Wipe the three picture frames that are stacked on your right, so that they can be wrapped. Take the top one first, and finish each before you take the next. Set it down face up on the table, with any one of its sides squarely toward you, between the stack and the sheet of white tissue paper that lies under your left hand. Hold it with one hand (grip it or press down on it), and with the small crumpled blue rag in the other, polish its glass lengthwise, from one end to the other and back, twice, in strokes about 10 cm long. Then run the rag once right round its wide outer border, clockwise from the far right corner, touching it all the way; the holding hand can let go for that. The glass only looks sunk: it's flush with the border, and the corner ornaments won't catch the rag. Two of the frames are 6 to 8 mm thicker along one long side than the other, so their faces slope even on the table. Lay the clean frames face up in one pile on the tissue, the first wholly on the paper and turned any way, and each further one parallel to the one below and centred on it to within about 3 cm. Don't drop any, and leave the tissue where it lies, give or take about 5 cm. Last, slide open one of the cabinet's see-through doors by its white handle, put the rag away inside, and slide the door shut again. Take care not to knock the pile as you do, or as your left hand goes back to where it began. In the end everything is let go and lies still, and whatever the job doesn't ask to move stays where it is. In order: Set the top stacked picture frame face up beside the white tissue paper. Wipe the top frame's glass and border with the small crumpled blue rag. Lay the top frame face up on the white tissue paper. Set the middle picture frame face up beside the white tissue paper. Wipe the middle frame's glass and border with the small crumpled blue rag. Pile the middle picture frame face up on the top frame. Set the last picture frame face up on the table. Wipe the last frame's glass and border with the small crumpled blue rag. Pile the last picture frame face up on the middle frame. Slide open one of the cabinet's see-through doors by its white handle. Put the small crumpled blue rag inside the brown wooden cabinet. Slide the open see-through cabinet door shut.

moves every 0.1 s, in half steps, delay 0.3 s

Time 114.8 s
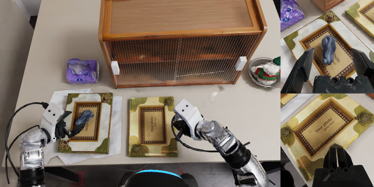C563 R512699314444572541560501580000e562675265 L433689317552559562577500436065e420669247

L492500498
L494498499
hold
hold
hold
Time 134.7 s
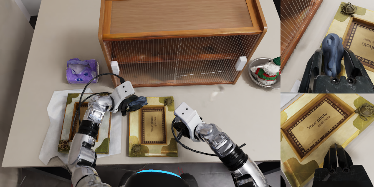C563 R513707316444571543560499580000e562678263 L487708339574560529536500407035e444677283

R498508494 L573498497
R498508494 L573500497
R498506494 L570500497
R498508494 L561500498
R498506494 L542500498
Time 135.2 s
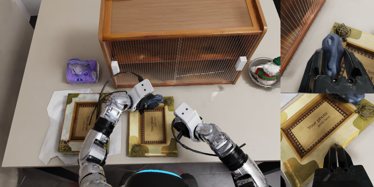C563 R513707316444571543560499580000e562678263 L504707339574560529537500407035e452678286

R498506494 L530502502
R498506494 L526500502
R498494494 L512488499
R498480494 L496476498
R498472494 L489464498
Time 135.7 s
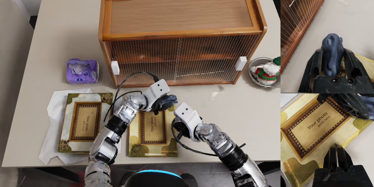C563 R513707316444571543560499580000e562677263 L514707339574561529537501407035e458678287

R497466499 L492456498
R497476502 L498462501
R497486502 L502470506504500495490
R497490502 L504478509504500495490
R496490501 L504478509504500495490
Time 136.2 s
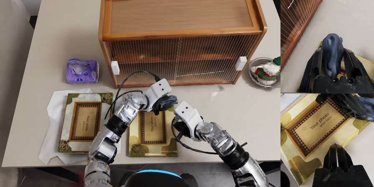C563 R513704315445572541560500580000e562677264 L513704337572564528537499407035e458677288

R496490501 L502478511506500494490
R498494501 L504478509506500494490
L503484508505500497490
L502490506
L499494503
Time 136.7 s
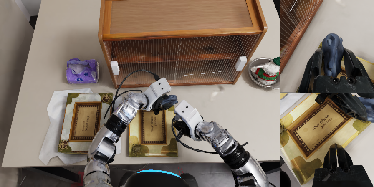C563 R513703315444572542560500580000e563676264 L513702337573563528537499407035e457677288

hold
hold
hold
hold
R511500502500498500500 L488500486500494500490
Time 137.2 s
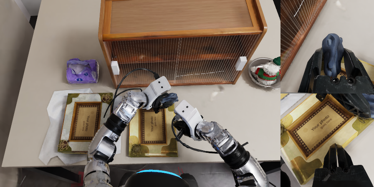C563 R513703315444572542560500580000e563675264 L513701338573562529537500407035e456677287

R522498504500496500500 L478500474500490500490
R535500506500494500500 L464500454499482498490
R539500505500492500500 L459496443501478497490
R532502505500494500500 L465494451502480499490
R518502502 L463492452504480499490
R510504501 L454500446502476499490
R507504500 L461502452500480500490
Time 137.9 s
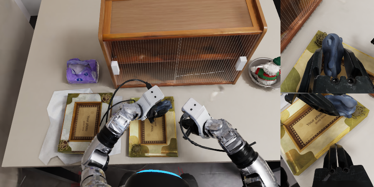C563 R520702316443572540557500582000e566673263 L506701328569561538548499412035e450684280

R506504501 L469514465502482499490
R504504499 L474534469500482500490
R504504499 L483536478500486500490
R504504499 L494518494503492501490
R504504499 L500510500503498501522
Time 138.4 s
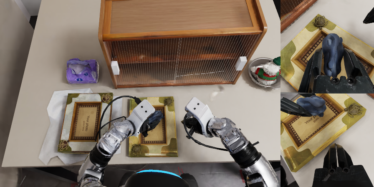C563 R521702316442571539557501582000e567672262 L498705318563561548561498421035e447690270

R502504499 L499512496498500501522
L498514494497500502518
L497516492
L498514494
L498514494
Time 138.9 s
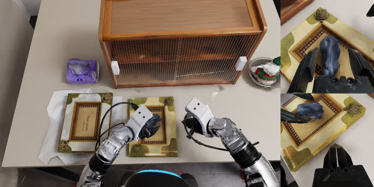C563 R521702316442571539557500582000e567672262 L497705319562559552564500423056e446692265

L499510496
L493498490
L486484486
L476462478
L469448472
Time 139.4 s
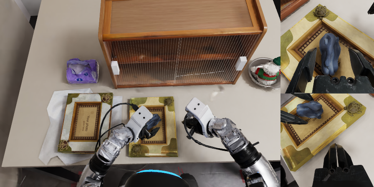C563 R521703316442572539557501582000e567672262 L497707318562560551564500423056e446692265

L454452475500506500484
L444462485498510501484
L432476500498516501470
L433486508497520499477e421438478
L446492512499516498488e440446482
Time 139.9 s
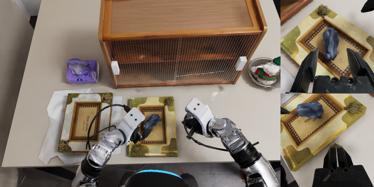C563 R521703316442572539557501582000e567672262 L488699313561562549562501422041e440688264

L462496511499514496480
L466502511499514496481
L463504513500510500494
L467506512501508502500
L472506509501508502500
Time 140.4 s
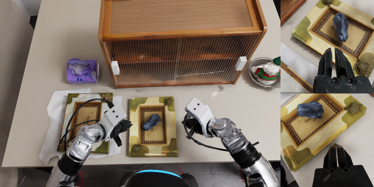C563 R521703316442572539557501582000e567672262 L476699314566564539551499414000e428679261

L477508508
L483510507501504502500
L486510504
L486510504501504502500
L484510506501504502500
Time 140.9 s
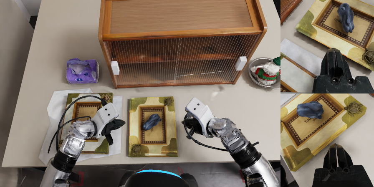C563 R521703316442572539557501582000e567672262 L471701316568564534546499411000e426676260

L487506506
L492500506
L494496506
L494494506
L494494506
